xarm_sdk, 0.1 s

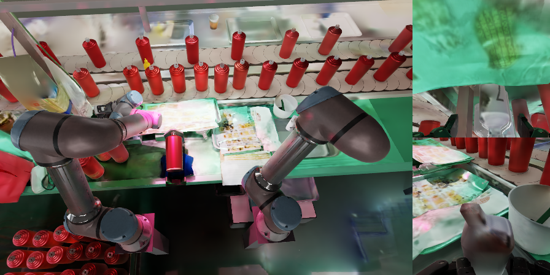R 485 -517 61, 43 65 -62, 83 -56 0, 44. L 566 531 103, 9 81 -58, -99 11 1, 78. Camera -171 -8 1072, 52 -2 -86, -6 -100 -1
right.set_servo_cartesian([484.7, -517.2, 61.5, -179.9, -51.6, 56.2])
right.set_gripper_position(423)
left.set_servo_cartesian([565.7, 530.8, 103.5, 179.0, 54.5, -97.4])
left.set_gripper_position(755)

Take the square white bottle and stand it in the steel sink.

right.set_servo_cartesian([484.6, -516.9, 61.4, -179.9, -51.7, 56.2])
right.set_gripper_position(39)
left.set_servo_cartesian([555.9, 558.3, 95.9, 180.4, 55.8, -92.2])
left.set_gripper_position(752)
